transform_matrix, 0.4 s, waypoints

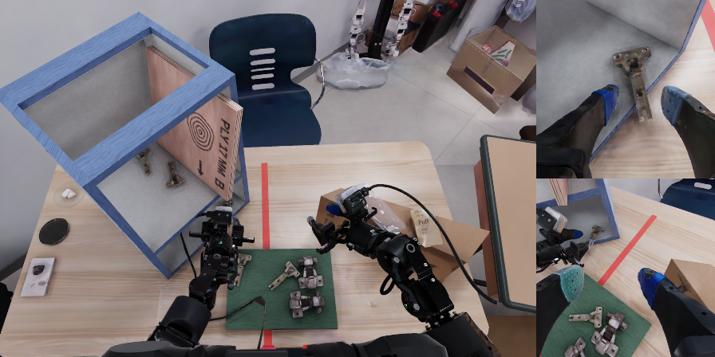R 326 -113 237, 65 59 -47, 59 -79 -16, 50. L 411 118 44, 87 -1 -50, -8 -99 -12, 39. Camera -2 1 925, 52 0 -85, -2 -100 -1
right matrix: 0.469 0.594 0.653 0.326 0.174 -0.787 0.592 -0.113 0.866 -0.164 -0.472 0.237; gripper: 0.050
left matrix: 0.490 -0.076 0.868 0.411 -0.142 -0.990 -0.007 0.118 0.860 -0.120 -0.496 0.044; gripper: 0.039

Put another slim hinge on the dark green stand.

right matrix: 0.470 0.595 0.653 0.326 0.174 -0.787 0.592 -0.113 0.865 -0.164 -0.473 0.237
left matrix: 0.490 -0.081 0.868 0.426 -0.139 -0.990 -0.014 0.118 0.861 -0.114 -0.496 0.031; gripper: 0.000
